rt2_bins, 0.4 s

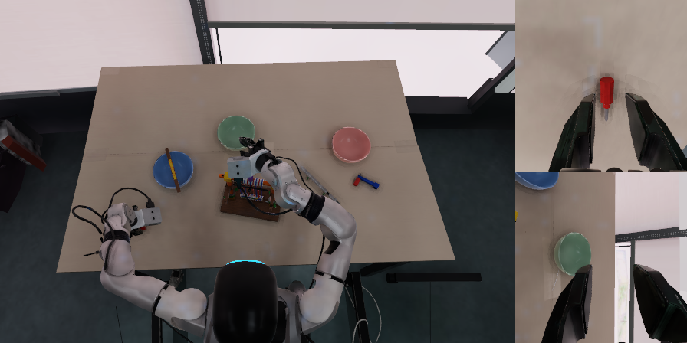R 411 26 273, 68 53 -50, 58 2 81, 33. L 255 358 24, -1 0 -100, -98 -21 1, 25. Camera -1 -8 1077, 39 -1 -92, -1 -100 0

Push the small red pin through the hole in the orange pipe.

0 128 128 128 128 128 128 150 128 128 121 128 129 129 255
